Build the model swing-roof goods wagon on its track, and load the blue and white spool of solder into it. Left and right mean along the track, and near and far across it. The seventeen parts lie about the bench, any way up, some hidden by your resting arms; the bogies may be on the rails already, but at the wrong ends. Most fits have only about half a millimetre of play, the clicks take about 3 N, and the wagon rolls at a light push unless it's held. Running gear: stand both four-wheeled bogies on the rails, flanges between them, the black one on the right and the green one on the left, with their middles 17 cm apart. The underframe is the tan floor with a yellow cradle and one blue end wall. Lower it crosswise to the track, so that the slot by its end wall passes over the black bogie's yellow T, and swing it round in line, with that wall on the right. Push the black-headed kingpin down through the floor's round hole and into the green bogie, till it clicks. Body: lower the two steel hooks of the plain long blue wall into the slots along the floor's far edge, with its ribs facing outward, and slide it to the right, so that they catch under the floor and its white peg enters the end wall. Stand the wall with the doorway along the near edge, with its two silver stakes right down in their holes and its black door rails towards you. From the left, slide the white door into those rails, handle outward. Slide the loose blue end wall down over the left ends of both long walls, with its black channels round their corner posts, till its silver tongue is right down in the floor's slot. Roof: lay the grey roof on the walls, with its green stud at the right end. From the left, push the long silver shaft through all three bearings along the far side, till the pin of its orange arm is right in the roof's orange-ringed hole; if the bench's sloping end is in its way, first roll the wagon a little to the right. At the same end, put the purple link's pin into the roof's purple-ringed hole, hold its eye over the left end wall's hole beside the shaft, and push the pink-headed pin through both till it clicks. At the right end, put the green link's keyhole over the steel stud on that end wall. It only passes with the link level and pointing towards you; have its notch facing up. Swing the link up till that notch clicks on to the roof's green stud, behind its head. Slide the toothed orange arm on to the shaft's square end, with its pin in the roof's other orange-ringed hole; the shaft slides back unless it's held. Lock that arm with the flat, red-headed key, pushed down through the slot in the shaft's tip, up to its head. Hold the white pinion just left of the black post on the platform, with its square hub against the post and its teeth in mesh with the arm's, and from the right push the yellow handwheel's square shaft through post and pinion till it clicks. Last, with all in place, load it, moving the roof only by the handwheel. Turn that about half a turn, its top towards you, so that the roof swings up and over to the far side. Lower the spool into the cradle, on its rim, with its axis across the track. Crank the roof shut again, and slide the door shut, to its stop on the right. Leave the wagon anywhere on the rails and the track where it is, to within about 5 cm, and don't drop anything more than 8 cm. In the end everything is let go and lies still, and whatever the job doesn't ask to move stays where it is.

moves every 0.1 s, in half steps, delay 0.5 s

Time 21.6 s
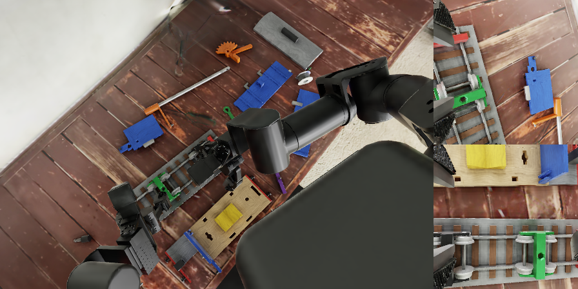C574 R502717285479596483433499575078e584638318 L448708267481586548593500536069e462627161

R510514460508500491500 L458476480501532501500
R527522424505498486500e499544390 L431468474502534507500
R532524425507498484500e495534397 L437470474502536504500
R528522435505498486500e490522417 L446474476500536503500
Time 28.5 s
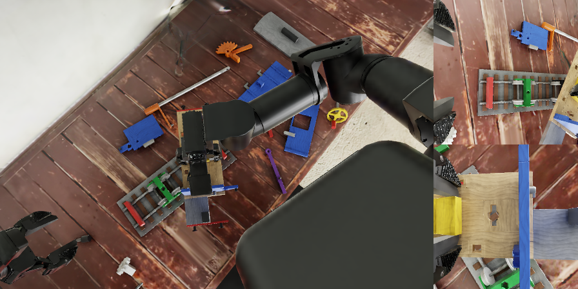C574 R490708301501600499402500480052e570628329 L410688249534584542569509428069e446608164

R483496539503464500490
R485494525501480501490
R488502516501488501490
R490512510501490501490
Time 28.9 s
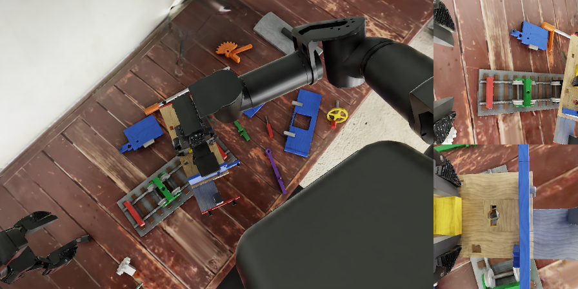C574 R487708310500600499412500453052e566622334 L410688249534584542569509428069e446608164

R492510509501492501490
R493508504
R492508503
R492508500
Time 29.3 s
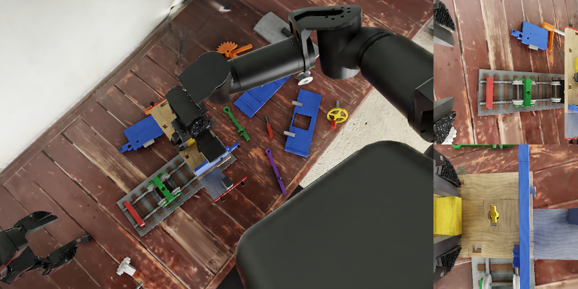C574 R486709315501600500422501438052e562618336 L410688249534584542569509428069e446608164

R494504500
R496504499
R496506499
R496504499
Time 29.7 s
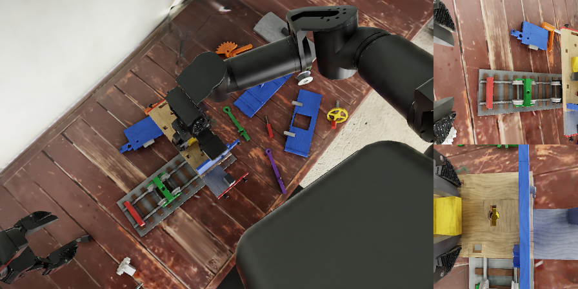C574 R485712316501600501424501435052e561618335 L410688249534584542569509428069e446608164

R496500499
R493498499
R493498499
R494496497
